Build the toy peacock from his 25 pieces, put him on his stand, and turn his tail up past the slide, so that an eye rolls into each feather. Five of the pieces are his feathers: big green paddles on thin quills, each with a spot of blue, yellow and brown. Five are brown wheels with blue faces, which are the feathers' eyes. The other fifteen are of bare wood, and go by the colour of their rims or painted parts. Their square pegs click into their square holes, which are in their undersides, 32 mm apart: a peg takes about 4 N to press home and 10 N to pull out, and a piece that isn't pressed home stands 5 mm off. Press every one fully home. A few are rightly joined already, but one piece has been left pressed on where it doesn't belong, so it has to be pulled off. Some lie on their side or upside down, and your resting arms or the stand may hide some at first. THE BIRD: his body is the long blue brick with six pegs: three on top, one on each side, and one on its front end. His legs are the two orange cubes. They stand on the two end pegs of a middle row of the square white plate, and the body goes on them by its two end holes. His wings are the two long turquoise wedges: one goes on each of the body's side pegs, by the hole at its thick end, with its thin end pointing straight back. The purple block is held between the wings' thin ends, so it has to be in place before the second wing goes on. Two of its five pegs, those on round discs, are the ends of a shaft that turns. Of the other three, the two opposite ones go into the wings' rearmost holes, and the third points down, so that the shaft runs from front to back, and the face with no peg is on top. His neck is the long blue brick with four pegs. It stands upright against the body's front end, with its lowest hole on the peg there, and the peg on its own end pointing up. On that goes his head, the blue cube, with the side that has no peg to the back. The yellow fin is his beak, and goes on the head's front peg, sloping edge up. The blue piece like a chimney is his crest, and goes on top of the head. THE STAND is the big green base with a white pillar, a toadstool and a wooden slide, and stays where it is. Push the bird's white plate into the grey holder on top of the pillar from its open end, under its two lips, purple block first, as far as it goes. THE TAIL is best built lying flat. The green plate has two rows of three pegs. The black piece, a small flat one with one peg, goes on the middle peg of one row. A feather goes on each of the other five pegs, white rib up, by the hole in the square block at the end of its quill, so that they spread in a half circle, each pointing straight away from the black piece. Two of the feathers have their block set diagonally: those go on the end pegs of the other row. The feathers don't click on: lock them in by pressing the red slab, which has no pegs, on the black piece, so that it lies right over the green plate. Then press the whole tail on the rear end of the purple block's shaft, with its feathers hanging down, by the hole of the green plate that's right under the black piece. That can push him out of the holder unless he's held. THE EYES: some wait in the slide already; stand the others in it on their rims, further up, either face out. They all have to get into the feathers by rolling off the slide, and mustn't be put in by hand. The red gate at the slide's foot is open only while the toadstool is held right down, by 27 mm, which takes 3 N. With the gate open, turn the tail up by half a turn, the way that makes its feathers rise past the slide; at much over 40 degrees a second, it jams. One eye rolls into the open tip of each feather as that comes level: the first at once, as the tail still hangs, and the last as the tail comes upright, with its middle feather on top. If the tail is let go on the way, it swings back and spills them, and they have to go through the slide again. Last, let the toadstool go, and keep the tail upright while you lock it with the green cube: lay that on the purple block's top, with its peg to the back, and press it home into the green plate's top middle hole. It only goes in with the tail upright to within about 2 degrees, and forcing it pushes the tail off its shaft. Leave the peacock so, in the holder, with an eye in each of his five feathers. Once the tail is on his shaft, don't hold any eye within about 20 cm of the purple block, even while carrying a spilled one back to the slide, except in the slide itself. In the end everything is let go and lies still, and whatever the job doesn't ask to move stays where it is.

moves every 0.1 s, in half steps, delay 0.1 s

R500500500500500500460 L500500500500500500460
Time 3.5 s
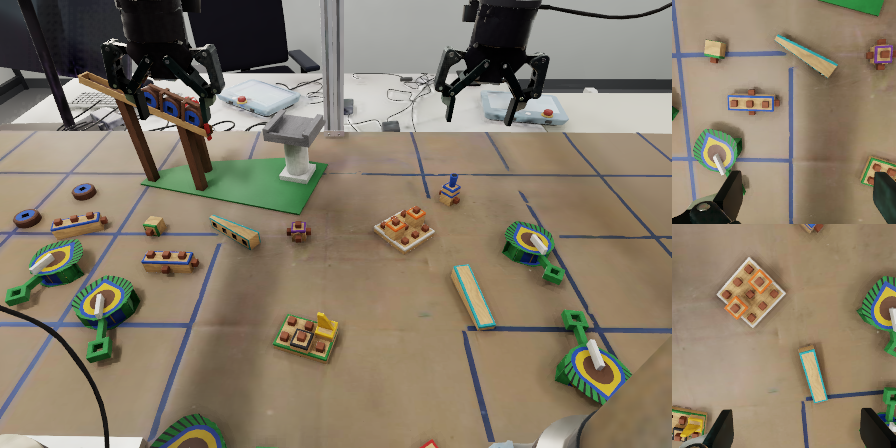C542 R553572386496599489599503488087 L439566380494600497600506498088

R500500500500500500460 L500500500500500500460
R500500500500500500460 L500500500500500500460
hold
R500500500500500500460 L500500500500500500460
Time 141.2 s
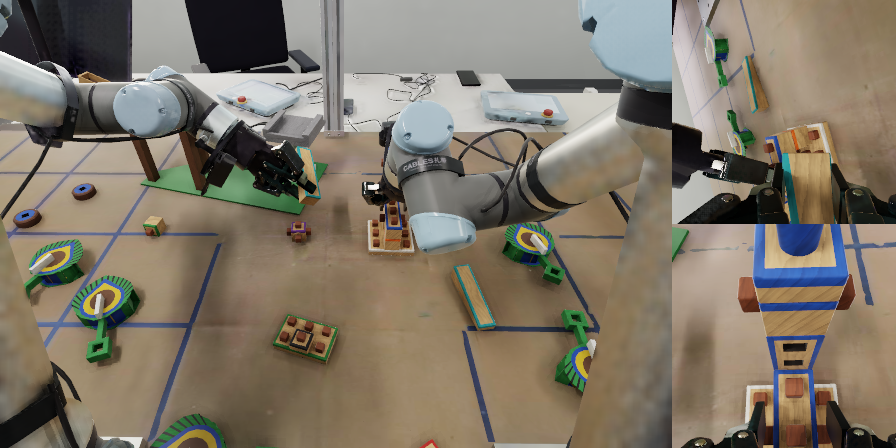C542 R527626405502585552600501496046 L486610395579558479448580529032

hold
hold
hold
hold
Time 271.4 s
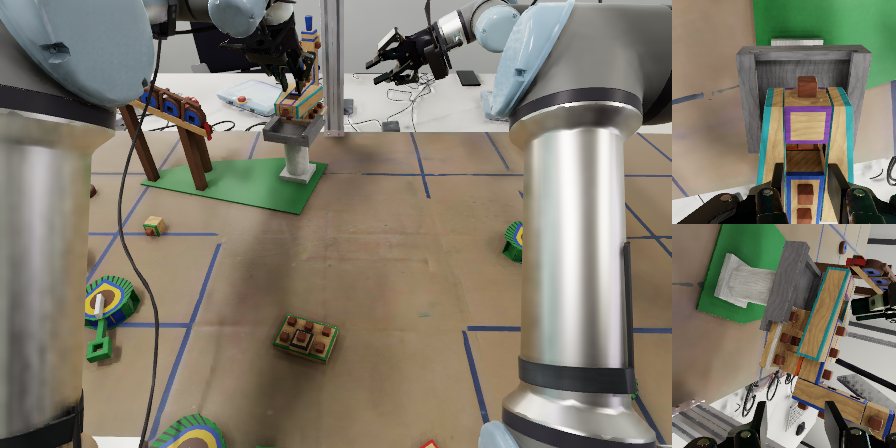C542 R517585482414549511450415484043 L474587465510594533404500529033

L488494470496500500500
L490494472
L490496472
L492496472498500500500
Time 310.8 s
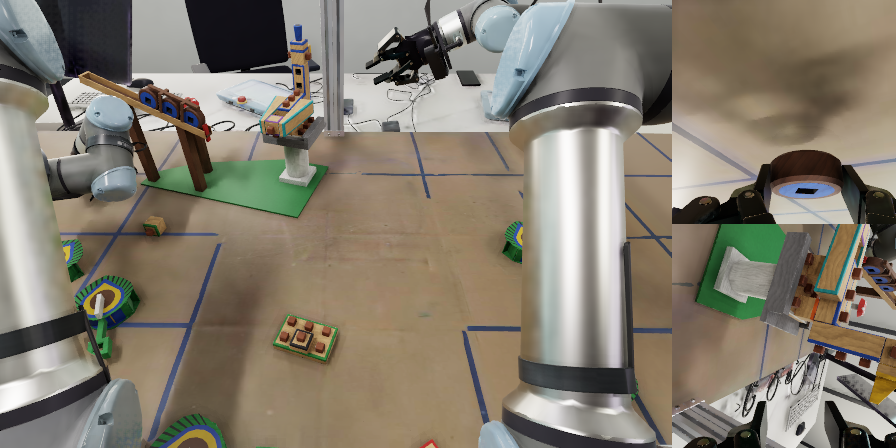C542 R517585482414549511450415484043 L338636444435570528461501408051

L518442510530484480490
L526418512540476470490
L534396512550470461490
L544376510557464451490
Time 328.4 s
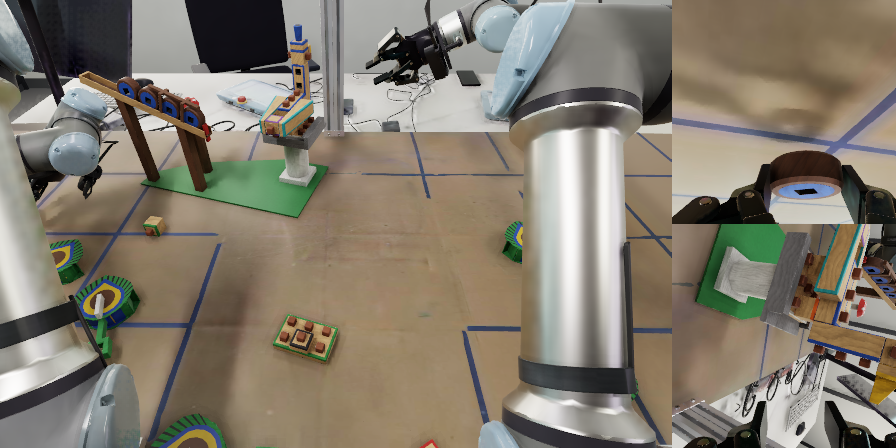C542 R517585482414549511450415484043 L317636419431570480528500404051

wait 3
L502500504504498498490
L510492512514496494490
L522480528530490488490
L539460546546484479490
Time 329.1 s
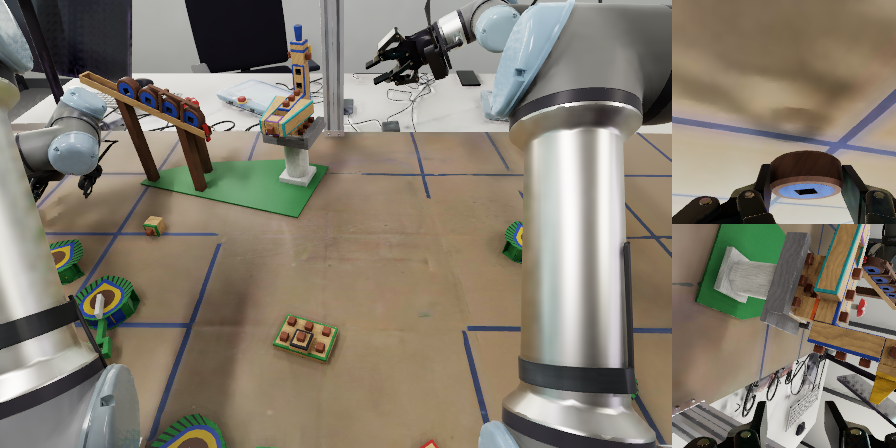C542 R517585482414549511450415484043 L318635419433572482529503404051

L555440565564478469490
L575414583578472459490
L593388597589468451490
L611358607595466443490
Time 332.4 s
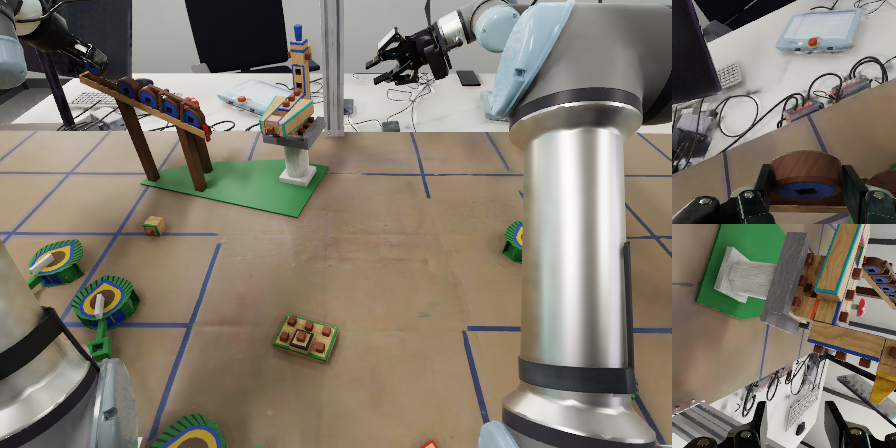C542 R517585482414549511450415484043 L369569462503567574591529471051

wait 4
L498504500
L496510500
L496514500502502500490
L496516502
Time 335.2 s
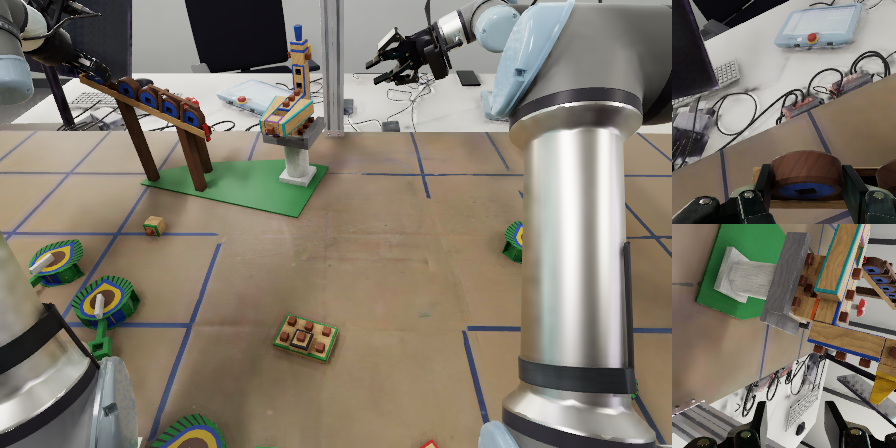C542 R517585482414549511450415484043 L367576462503567574591529470051

L500502498500502500514
L500502498500502500513
L500500500500502500513
L500500500500500500513
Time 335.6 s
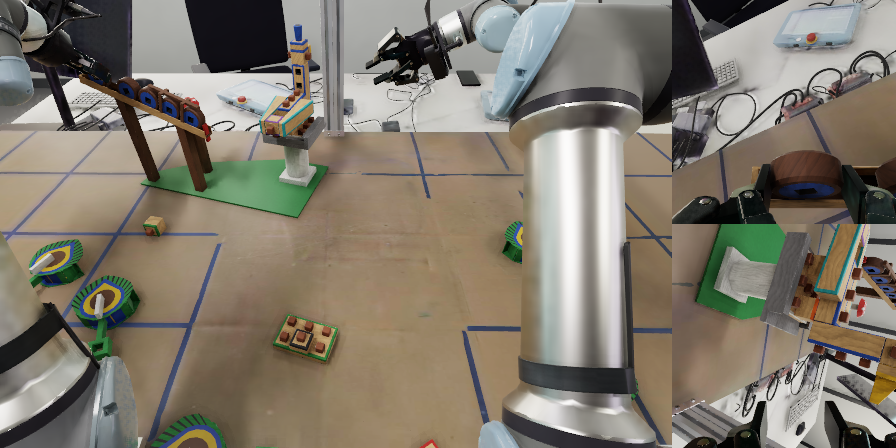C542 R517585482414549511450415484043 L367576462504567574591529469057

L500500500500500500513
hold
hold
hold
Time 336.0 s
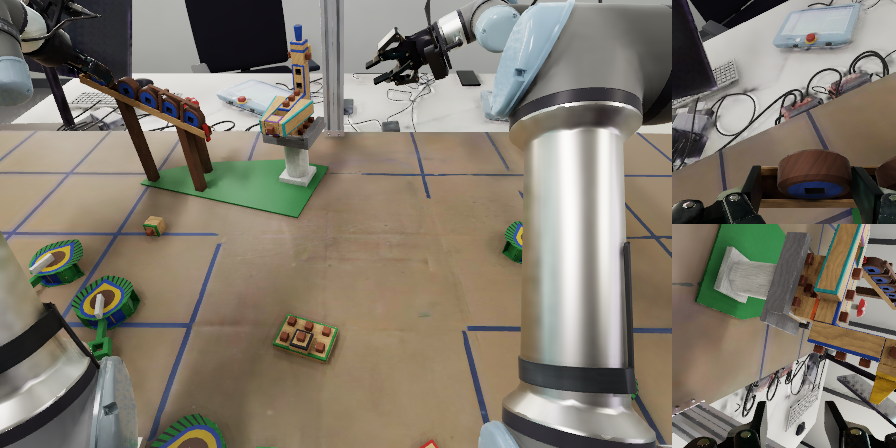C542 R517585482414549511450415484043 L367576462504567574591529469064

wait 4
L504488500
L506478498
L510468498
L512456496
L512452496
L512450496
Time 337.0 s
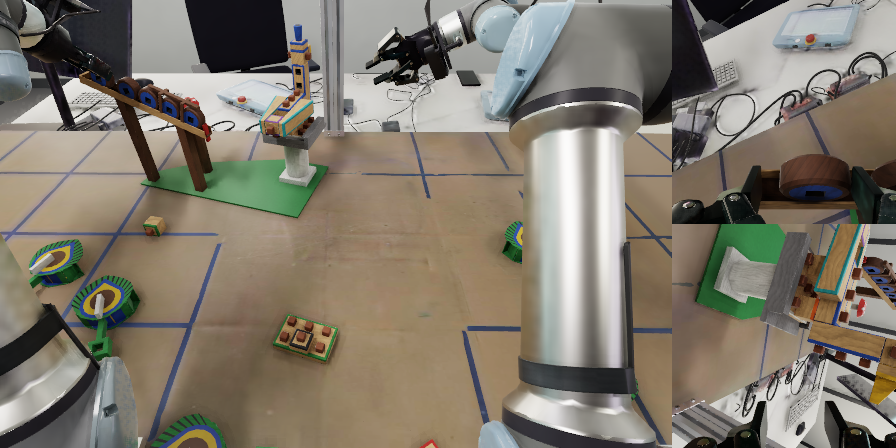C542 R517585482414549511450415484043 L368573462504567574591529469064

L512450496
L512450496
L510460498
L508470498
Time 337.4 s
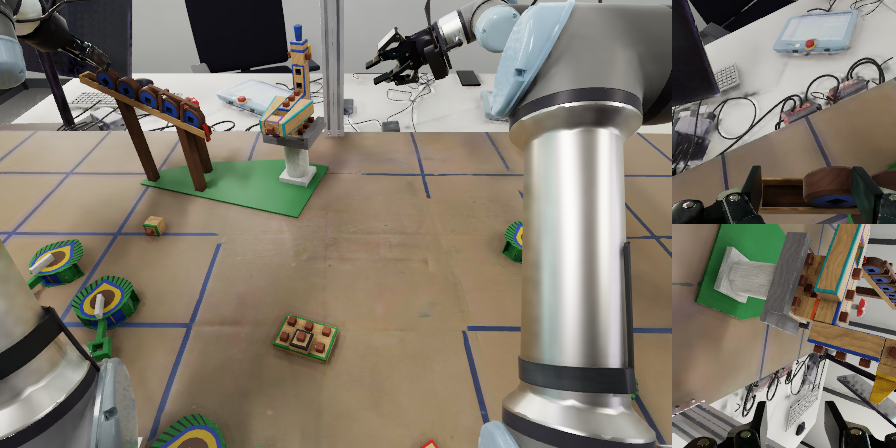C542 R517585482414549511450415484043 L369568461504567574591529469064

L504480498
L502486500
L502490500
L502492500
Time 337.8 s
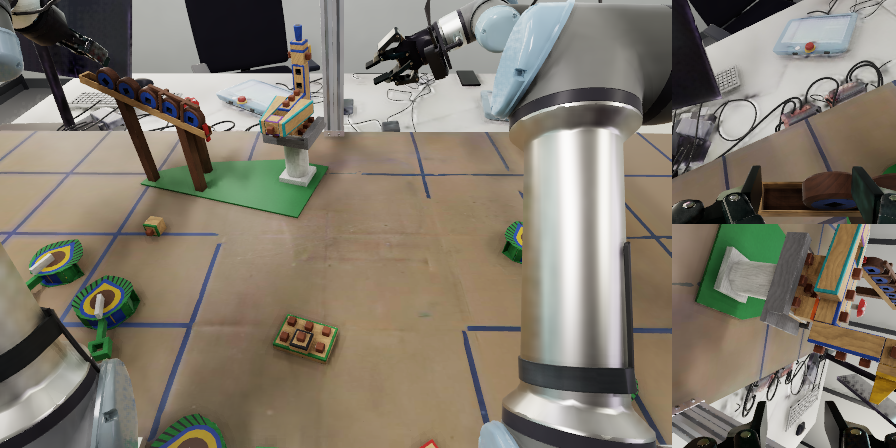C542 R517585482414549511450415484043 L370566461504567574591529469064

L502494500
L500496500
hold
hold
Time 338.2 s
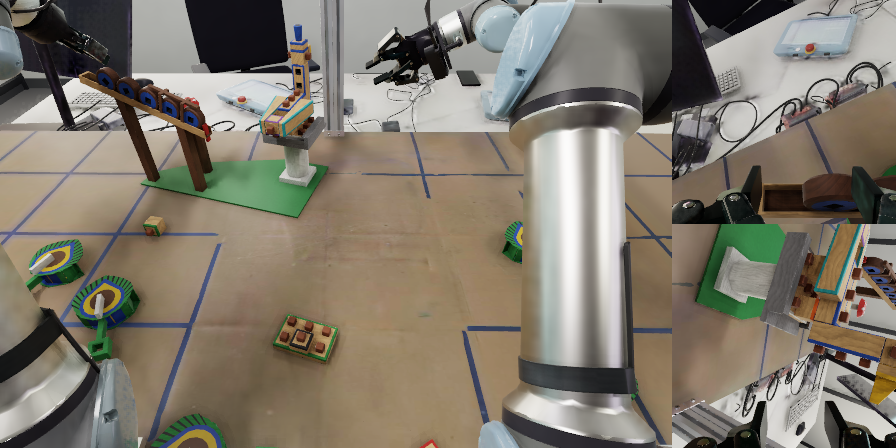C542 R517585482414549511450415484043 L370565461504567574591529469064

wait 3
L498504498498502502500
L498510494496506506500
L496516488494510510500
L494522484492514516500
L492530478490518520500
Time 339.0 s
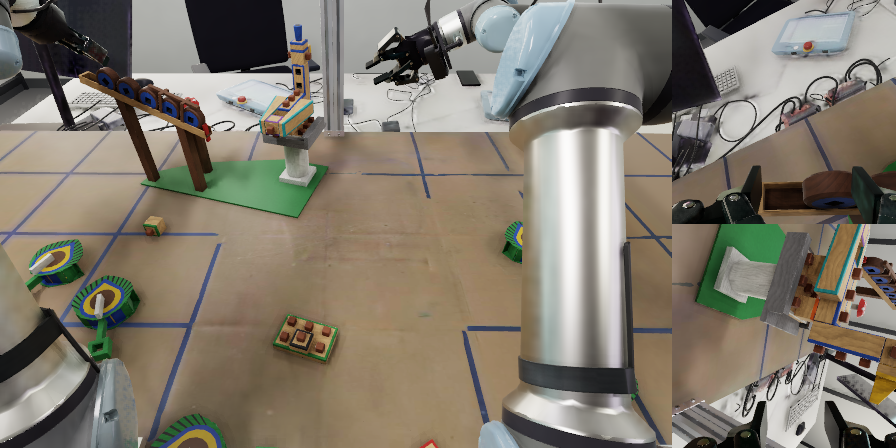C542 R517585482414549511450415484043 L370566461504568573589531466064

L490538472488522526500
L488544466486526530500
L486548462482530532500
L486554456480534536500
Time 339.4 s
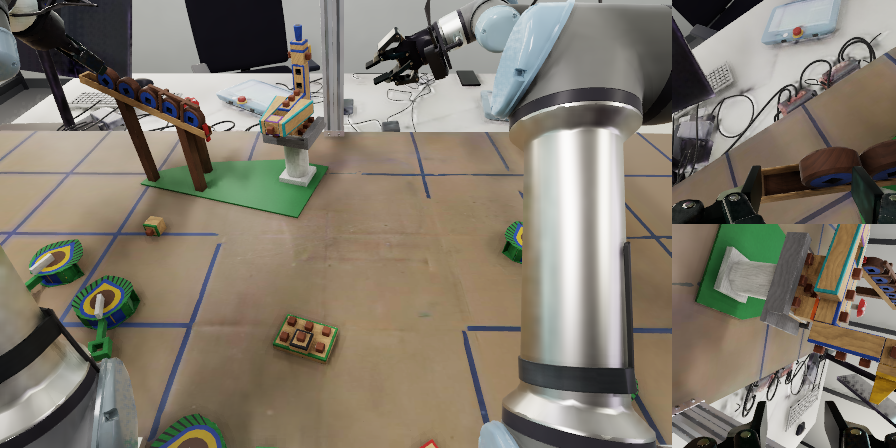C542 R517585482414549511450415484043 L369571457503572570581539457064

L485558450478540538500
L485562444476544538500
L485564440474548540500
L487566434474552540500
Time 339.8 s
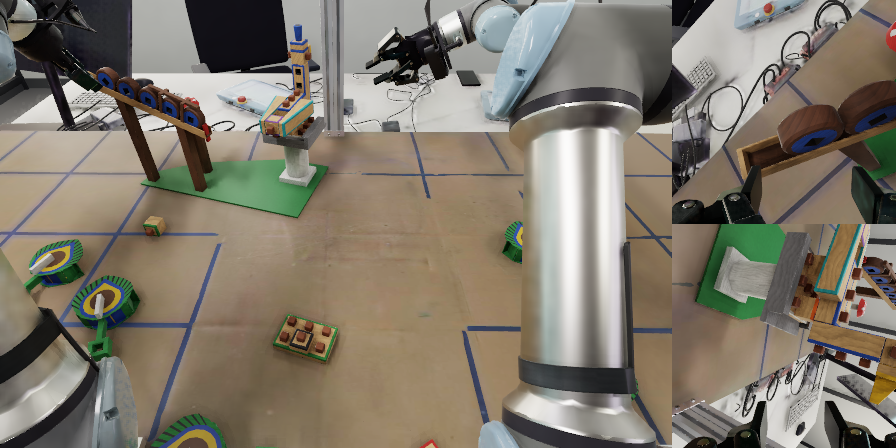C542 R517585482414549511450415484043 L367577452502578562566546440064

L487568430472556540500
L489570426470560540500
L489570422470564540500
L491570416470568538500
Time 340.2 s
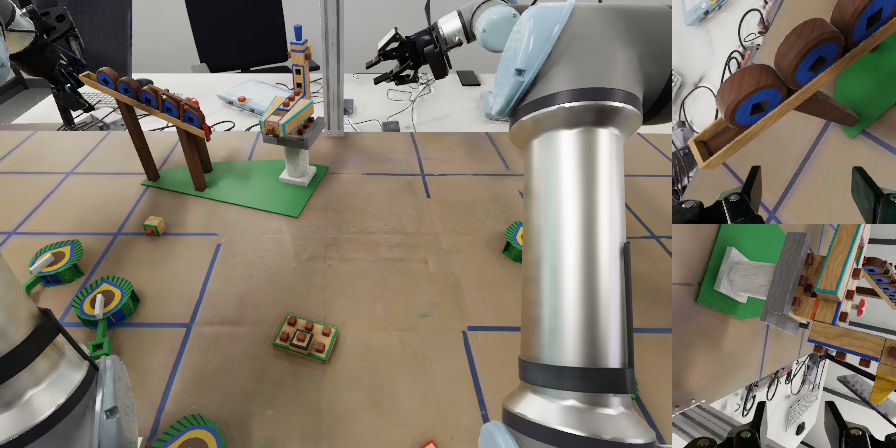C542 R517585482414549511450415484043 L365586442502586551537547420064

L493570412468572536500
L493570410468574534500
L495568408468576532500
L497566406468578528500
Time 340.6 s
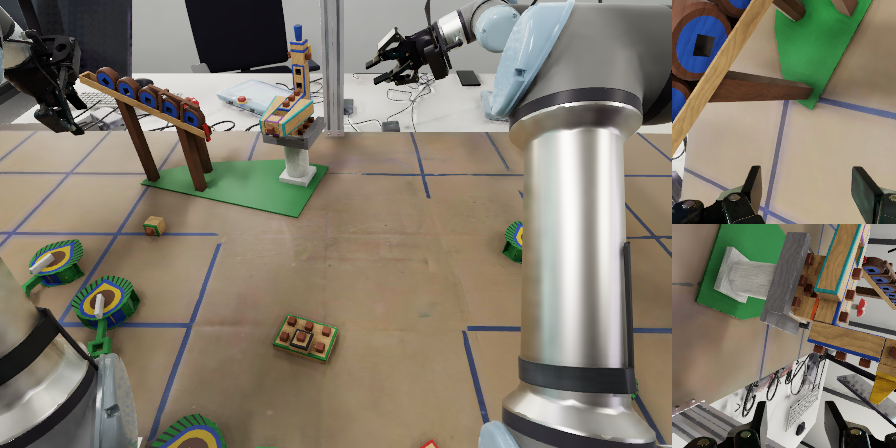C542 R517585482414549511450415484043 L364594432502592539504539408064

L499562404468578526500
L501560402468580522500
L503556402470580520500
L503554402470578516500
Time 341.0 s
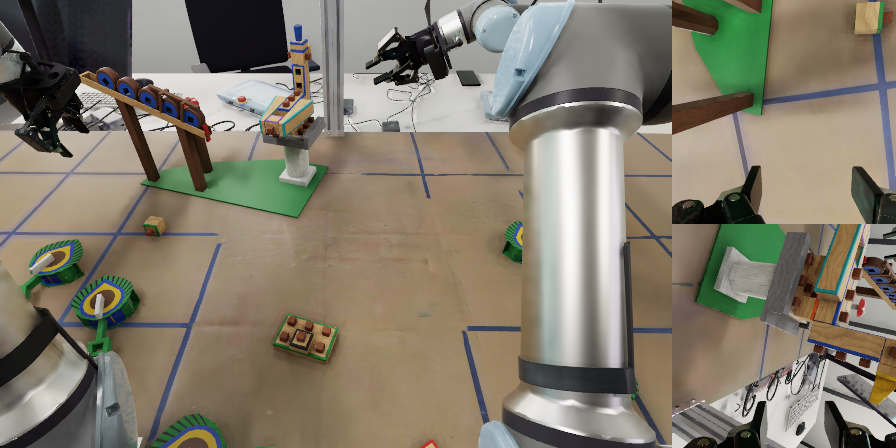C542 R517585482414549511450415484043 L364600422503596528474527407064

L505550402472578512500
L505546404472576510500
L507542408474574506500
L507538410476570504500
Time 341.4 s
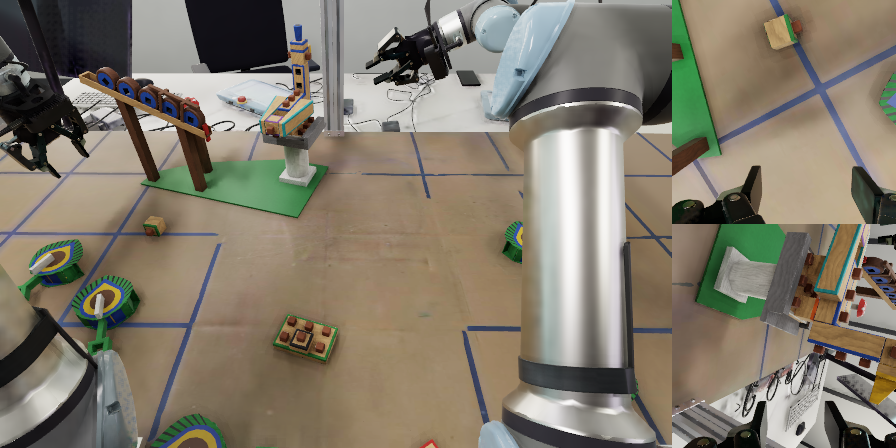C542 R517585482414549511450415484043 L365606411505599515444515418064

L507534416476568502500
L507532420478564500500
L507528426480558498500
L507524432482554498500
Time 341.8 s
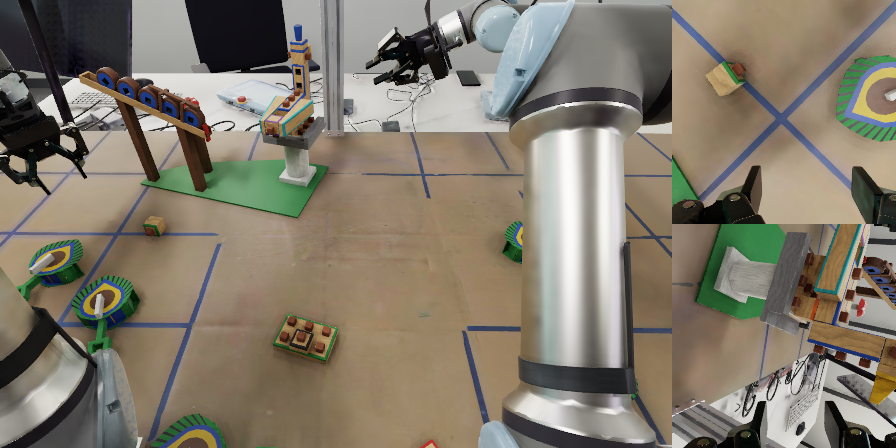C542 R517585482414549511450415484043 L365610401506600504424508436064

L507520438484548498500
L507518446486542496500
L507514454488534496500
L506512464492526496500
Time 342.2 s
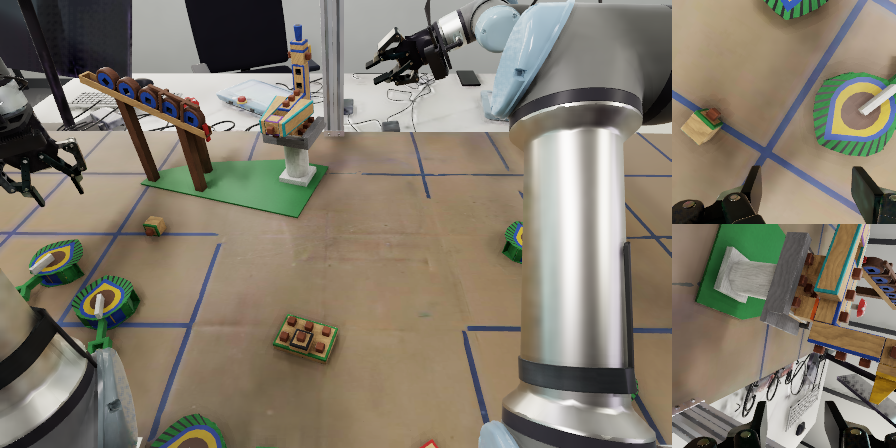C542 R517585482414549511450415484043 L366612394508600496412505453064

L504508474494518498500
L502506482496512498500
L502504488498508500500
L502504492
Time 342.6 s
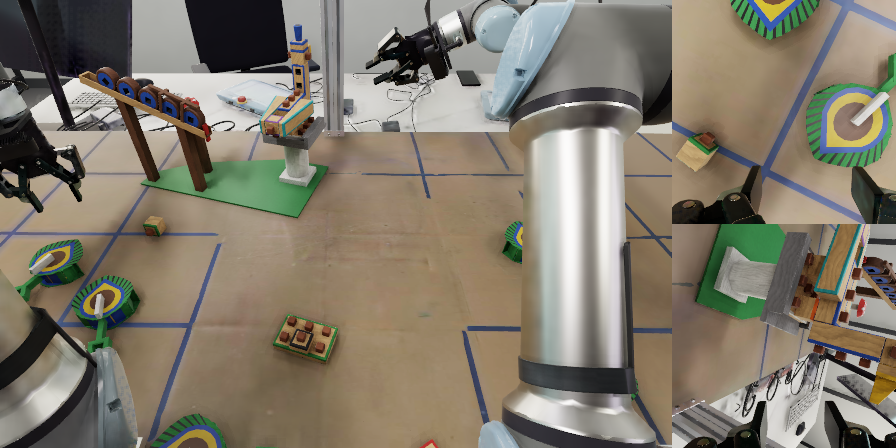C542 R517585482414549511450415484043 L367613391508599494409505458064

L502502494
L500502496
hold
L498502498498504500500
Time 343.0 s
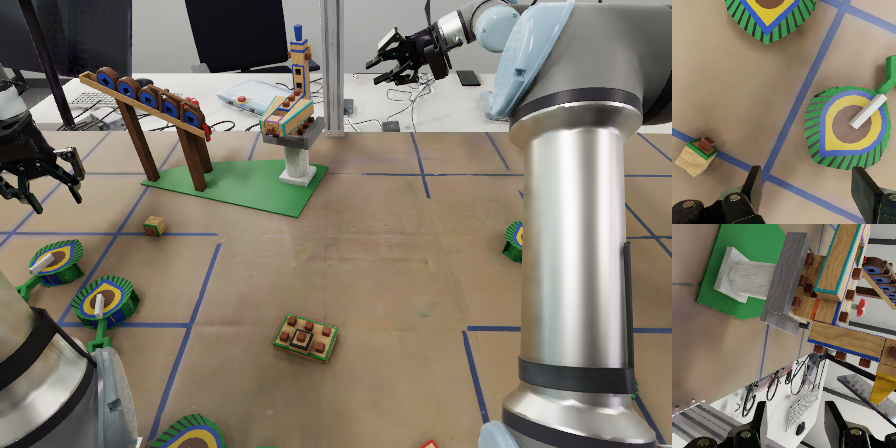C542 R517585482414549511450415484043 L367613391508599493409505459064

L494506492498512502500
L490512484494526504500
L484520474492544504500
L478526466488560506500
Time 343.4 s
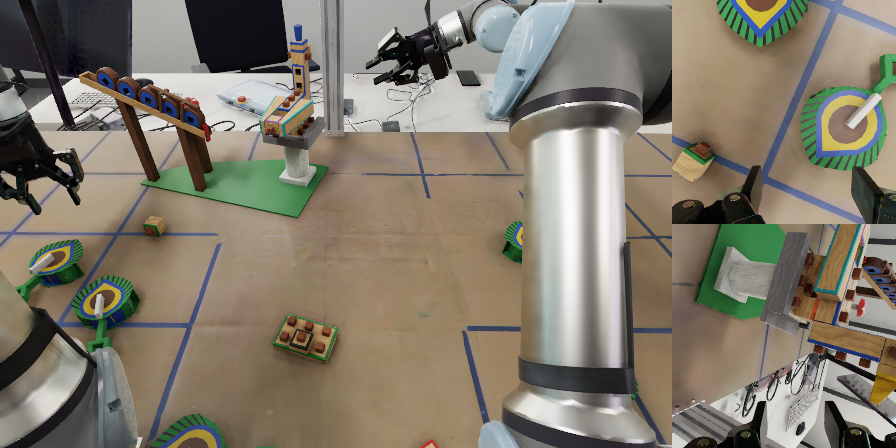C542 R517585482414549511450415484043 L366614389506599492406503465064

L472530458484574506500
L467532454482582506500
L465530452480586504500
L467528452478584504500
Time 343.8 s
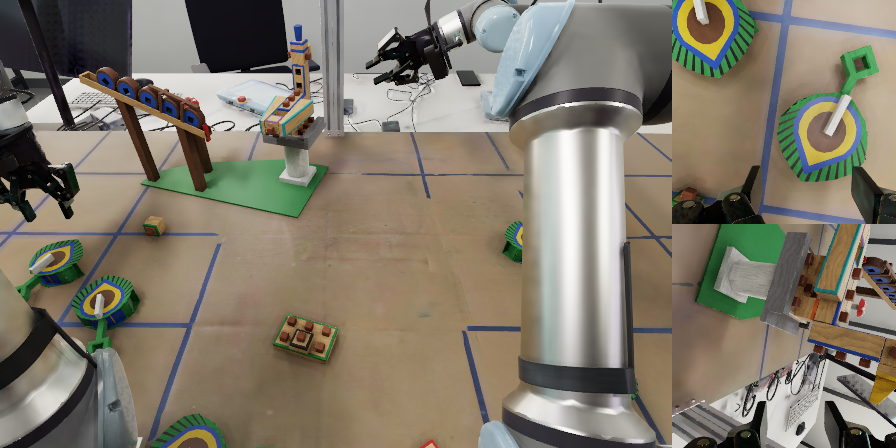C542 R517585482414549511450415484043 L362617384500599485400499496064

L470526456478578502500
L474520462480566500500
L480516472484550500500
L488510482490532500500
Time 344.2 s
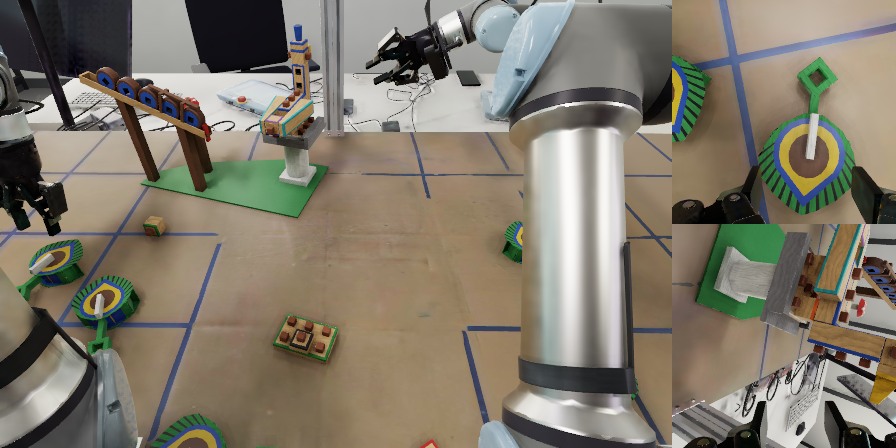C542 R517585482414549511450415484043 L359620379492597477404499529064

L492508490494520500500
L496506496498510500500
L498504498
hold
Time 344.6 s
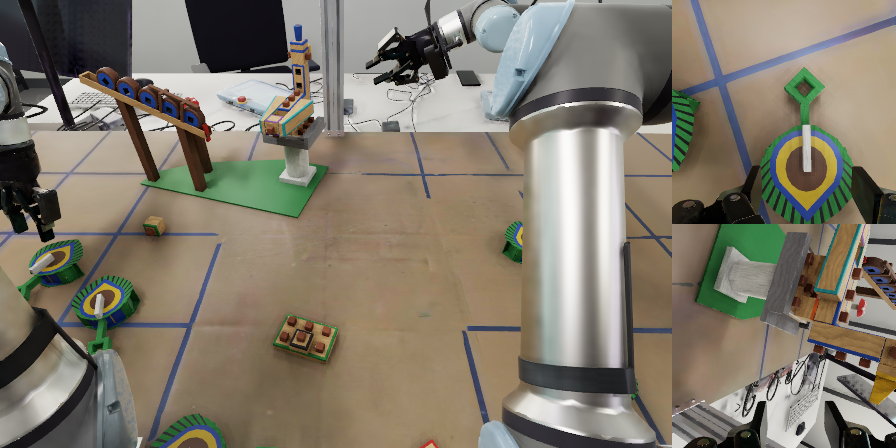C542 R517585482414549511450415484043 L358621378491597476406500535064

hold
hold
hold
L496510502500498498469
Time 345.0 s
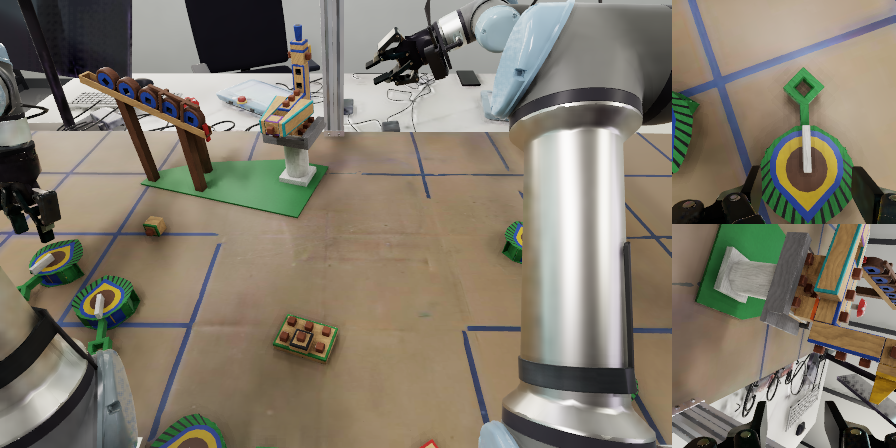C542 R517585482414549511450415484043 L358621378491597476406500535064

L492522504500498498469
L492532502500496498469
L492538500
L492542496500498500477
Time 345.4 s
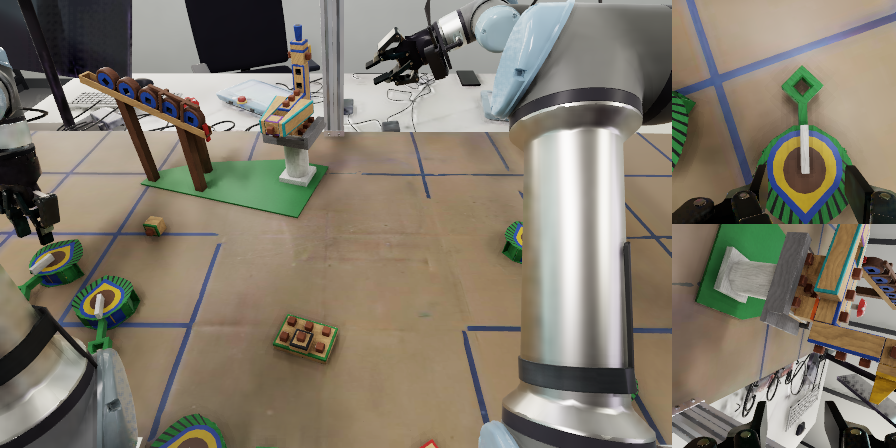C542 R517585482414549511450415484043 L357623378491597476406500534040

L494544494502498500493
L496534494
L496534492
L498532492
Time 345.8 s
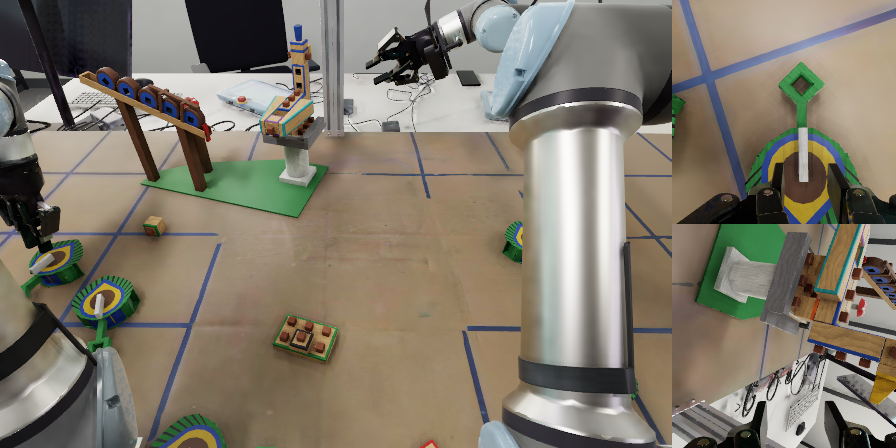C542 R517585482414549511450415484043 L356628378491597476406500534033

L498528494
L498528494
L498528494
L498522494
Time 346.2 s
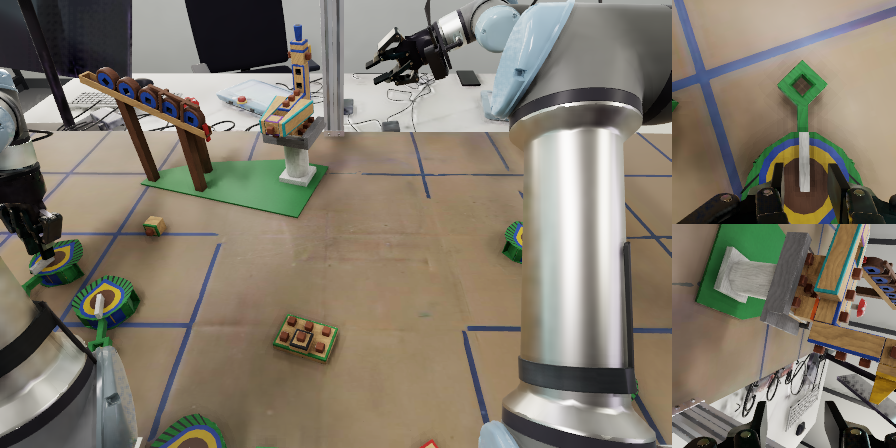C542 R517585482414549511450415484043 L356632377491597477406500534033

L498520496
L500516496
L500512498500500500467
L500508498500500500467
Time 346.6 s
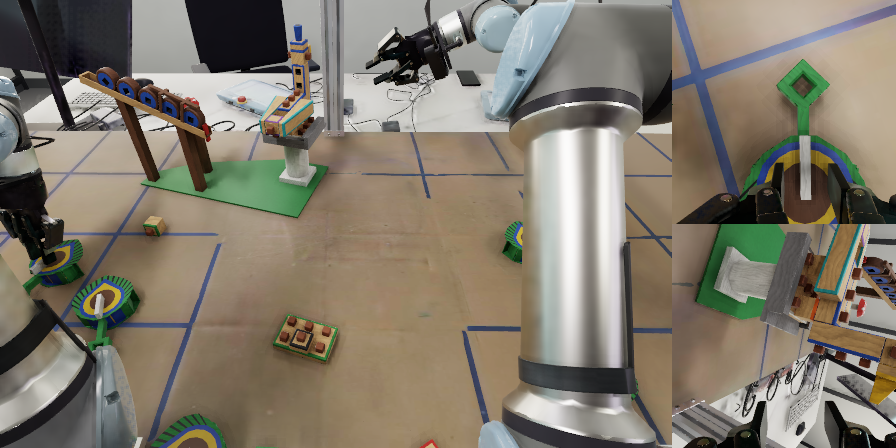C542 R517585482414549511450415484043 L356634376492597477406500534033

L500504498500500500467
hold
L500500500498500500475
L500500500498500500490
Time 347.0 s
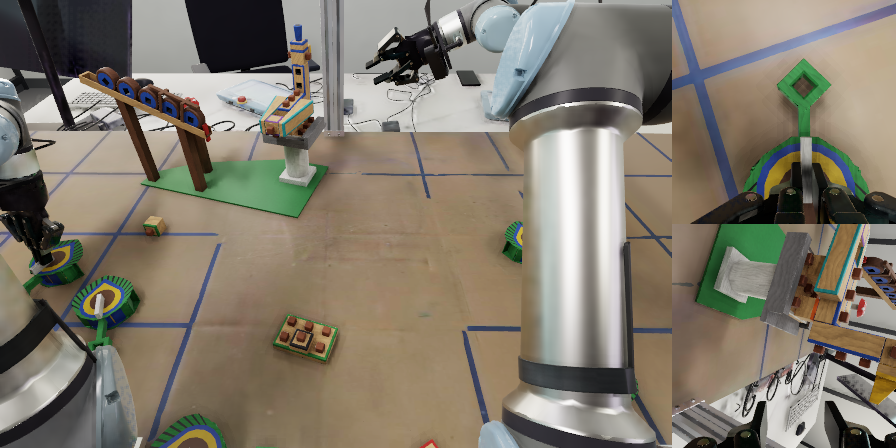C542 R517585482414549511450415484043 L356635376492597477406500534007

L500500500498500500493
L500500500500500500493
L500500500500500500493
hold
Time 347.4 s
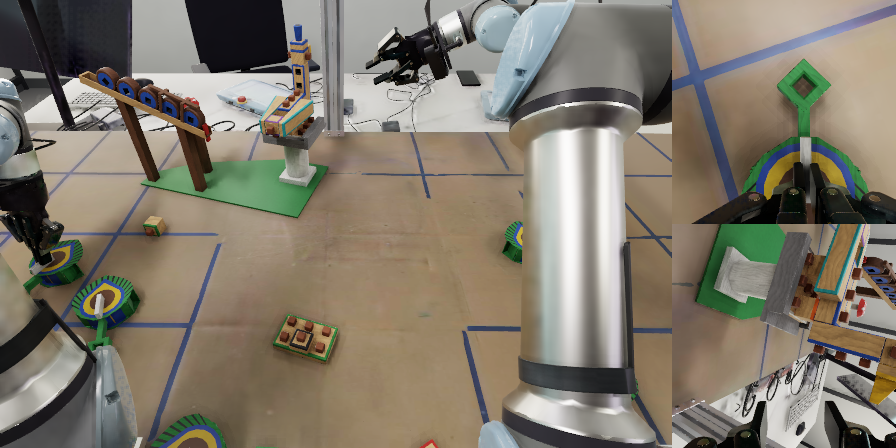C542 R517585482414549511450415484043 L356635376492597476406500534007

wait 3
L500490500
L500482500
L500472500
L500464502
L500460502
L500458502
L500466502
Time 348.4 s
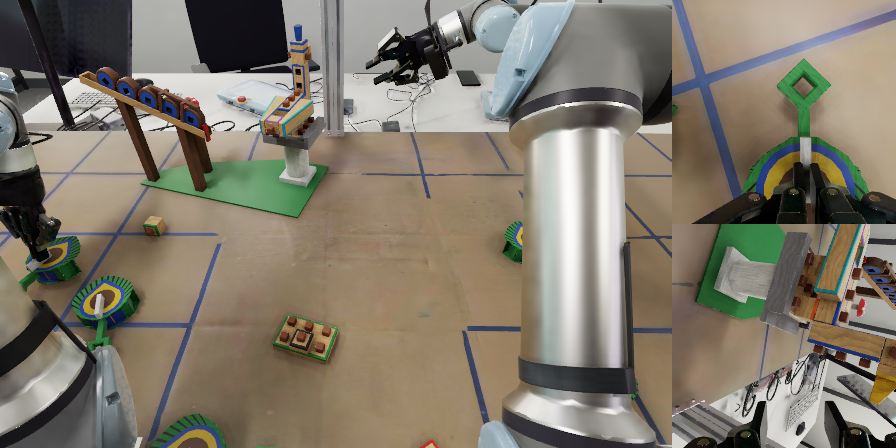C542 R517585482414549511450415484043 L356630376492597476406500534007

L500476502
L500484502
L500490502
L500492502
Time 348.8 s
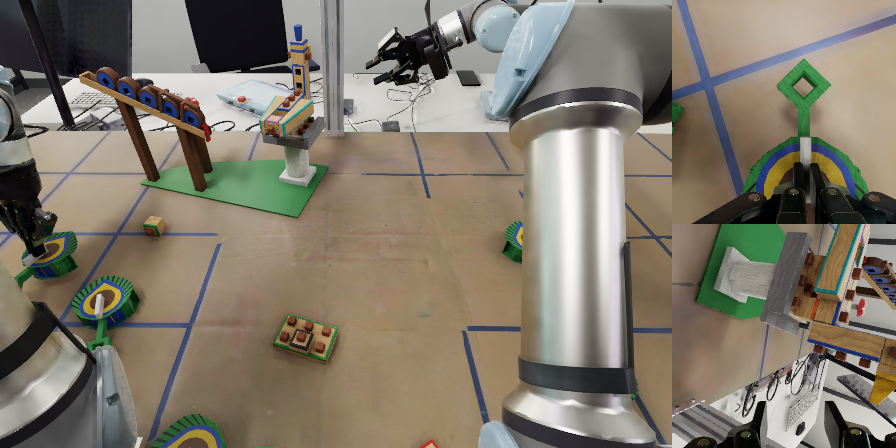C542 R517585482414549511450415484043 L356628376492597476406500534007

L500494502
L500496502
hold
hold
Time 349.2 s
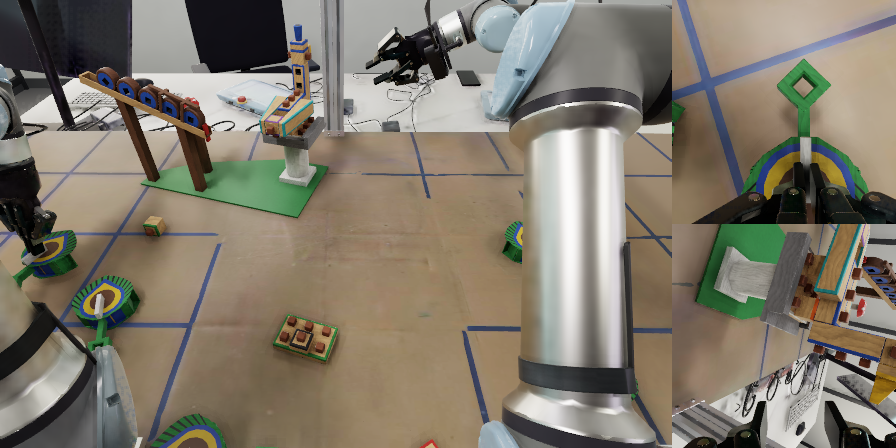C542 R517585482414549511450415484043 L356628376492597476406500534007

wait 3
R506502494502498500500
R516506478508492494500
R533514452516486488500
R551520423524478480500
R565528397530470474500
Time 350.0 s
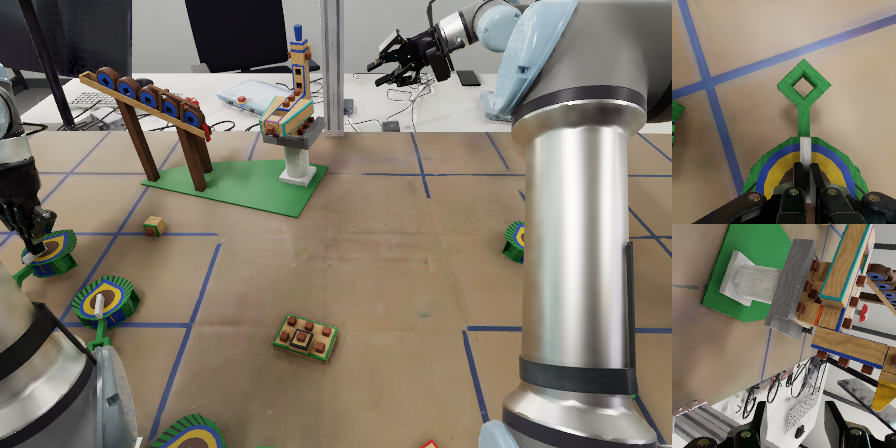C542 R520587477415552509447418476043 L356628376491597476406500534007

R571532375534464472500
R571534365532460472500
R565532371530462476500
R551526393522468482500
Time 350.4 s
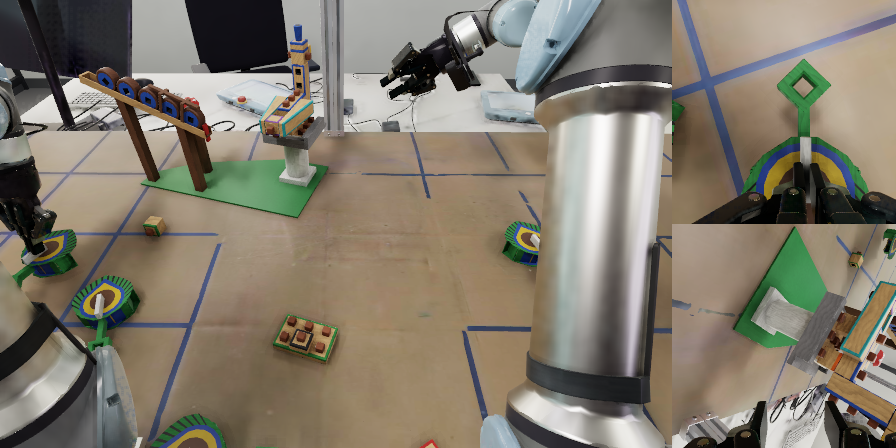C542 R528591464420560505444428460043 L356628376491597476406500534007

R533516428514478488500
R520510456508486492500
R512504476504492496500
R506502488
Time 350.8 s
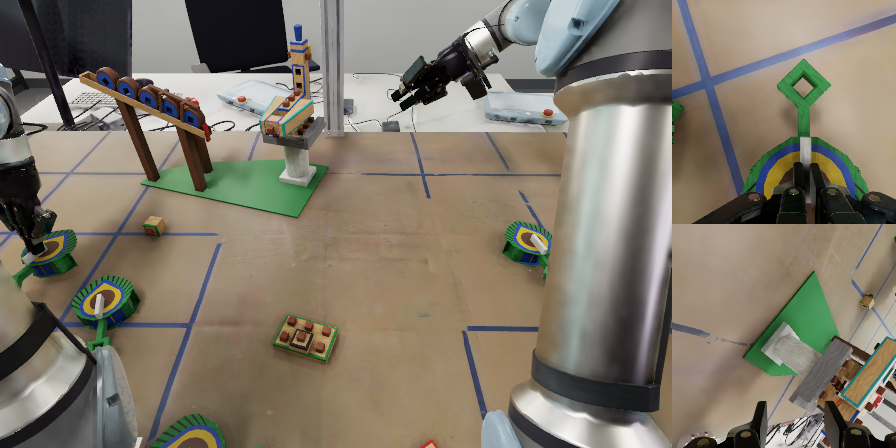C542 R532593455423564501444433450043 L356628376492597476406500534007

R504500494
hold
hold
hold
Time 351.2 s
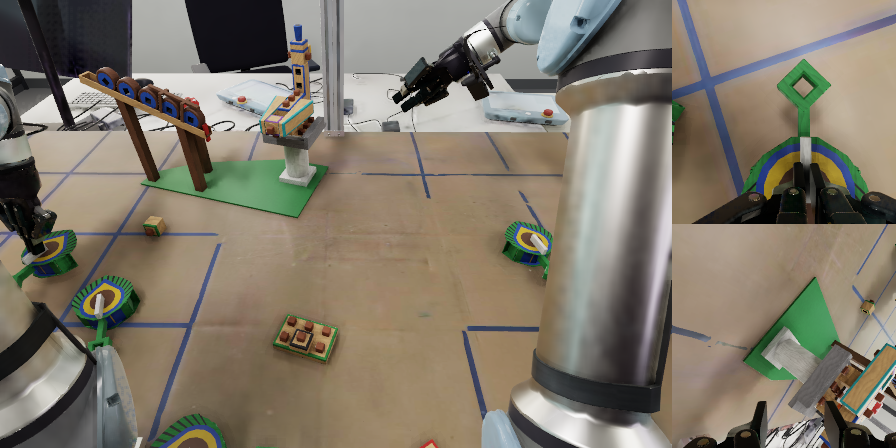C542 R532593455423564501444434450043 L356628376492597476406500534007

R502500500
R506504496502498498500
R510510490504494496500
R518516482508490494500
R528522472512486492500
R536530462516480490500
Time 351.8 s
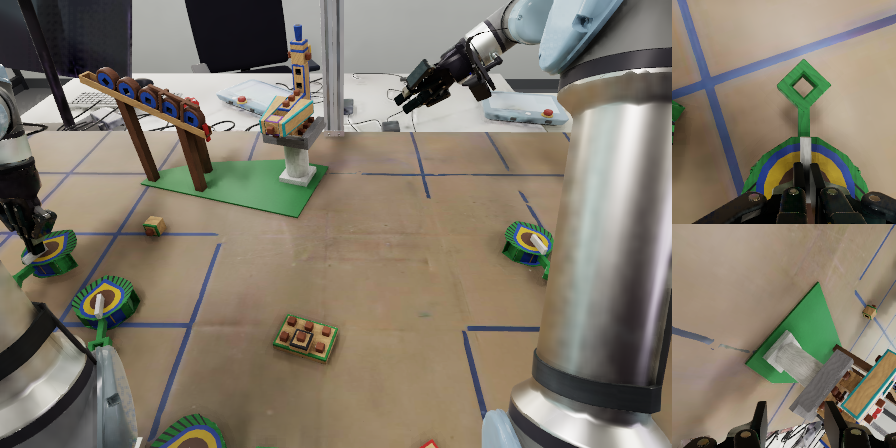C542 R534594453424565500445436447043 L356628376492597476406500534007

R545536453518474486500
R551542443520468484500
R559548433522462484500
R565552423524458482500
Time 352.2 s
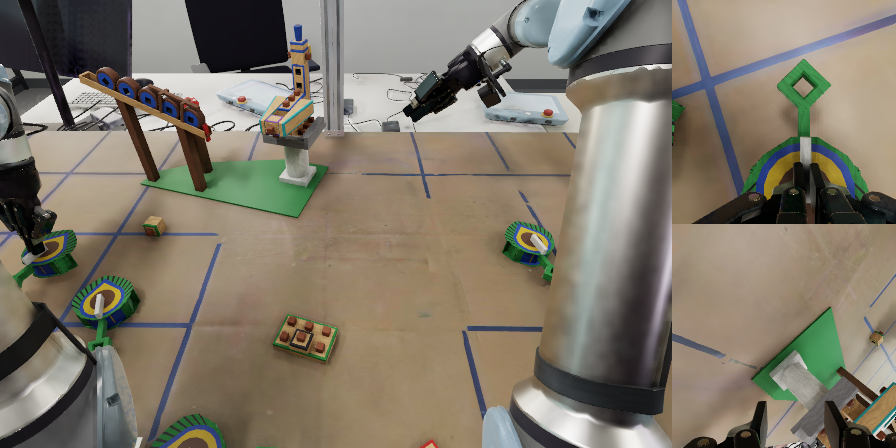C542 R539598447428570497448444436043 L356628376492597476406500534007

R571554413526452482500
R577556403526448482500
R581558393526442482500
R585558383524438484500
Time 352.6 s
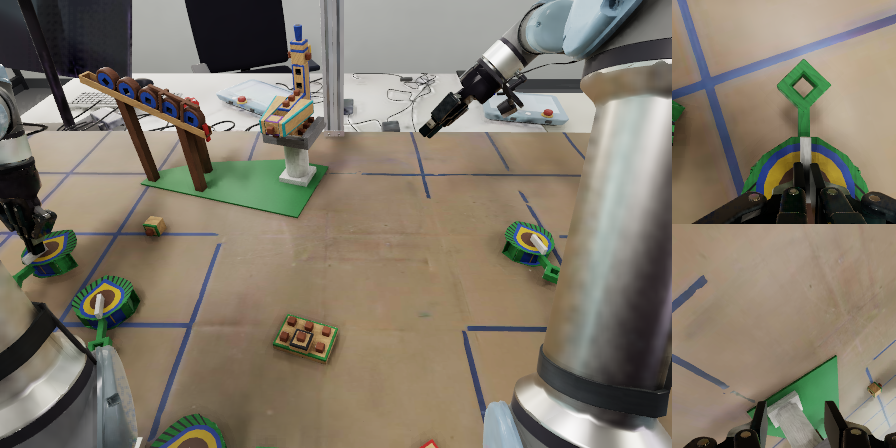C542 R549606434436576490461457419043 L356628376492597476406500534007

R587558375524432486500
R589558367522428488500
R590556359522424490500
R590554353520422492500
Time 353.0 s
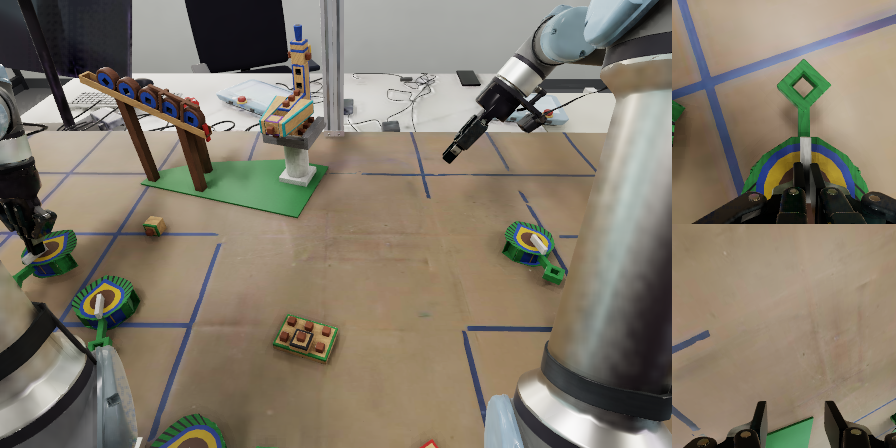C542 R560613419445581480484467407043 L356628376492597476406500534007

R590550347518418494500
R590546343514416498500
R588542339512414502500
R586538337510412504500
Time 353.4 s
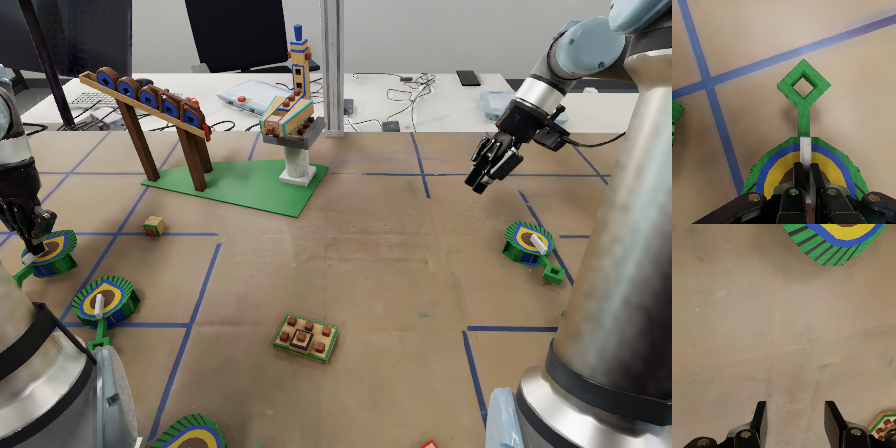C542 R571619400456584469517473405043 L356628376492597476406500534007

R582534335508412508500
R578530335504412512500
R574526335502414514500
R570522337500416518500
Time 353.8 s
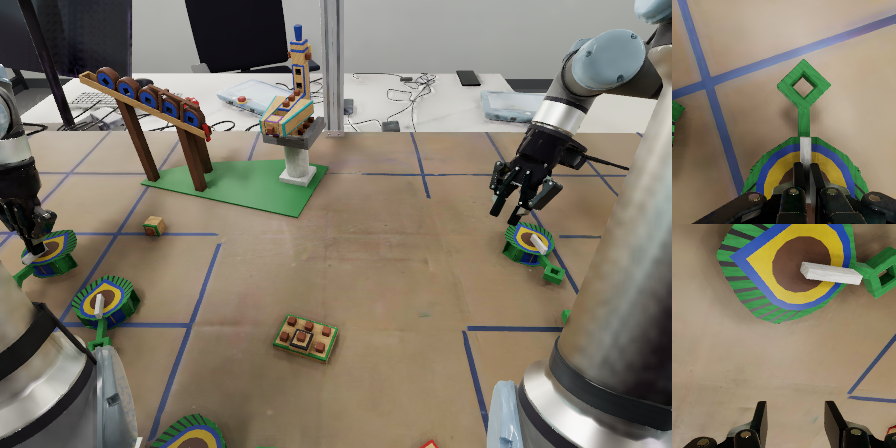C542 R580622383465584458547477415043 L356628376492597476406500534007

R566518341498418520500
R562514347496420522500
R558512353494424524500
R552508361492428526500
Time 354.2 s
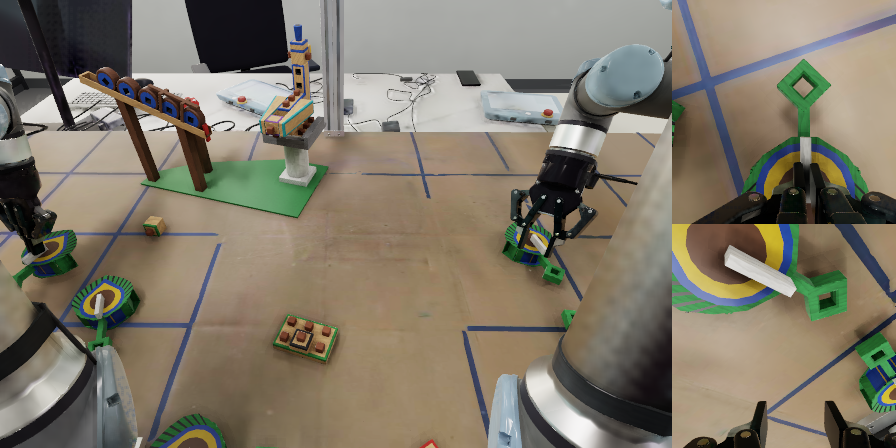C542 R588624364475581447575481436043 L356628376492597476406500534007

R549506369490432526500
R543504378490438526500
R539502388490442526500
R535500400490448524500
